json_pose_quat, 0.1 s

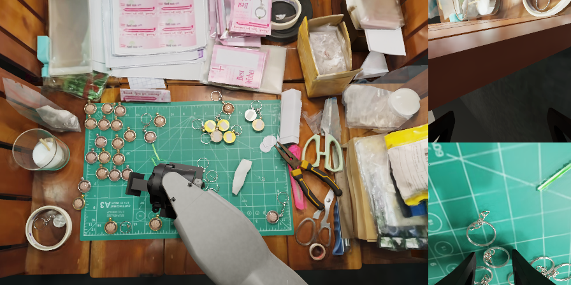R 489 -184 13, 1 -1 -100, 98 -19 1, 34. L 365 232 146, 79 -3 -62, -62 2 -79, 89. Camera 442 -233 744, 21 -2 -98, -2 -100 2
{"right": {"position": [0.489, -0.184, 0.013], "rotation": [0.006, 0.771, 0.637, 0.003], "gripper": 0.034}, "left": {"position": [0.365, 0.232, 0.146], "rotation": [0.303, -0.625, 0.646, -0.317], "gripper": 0.089}}

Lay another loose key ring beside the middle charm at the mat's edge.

{"right": {"rotation": [0.005, 0.771, 0.637, 0.003], "gripper": 0.019}}
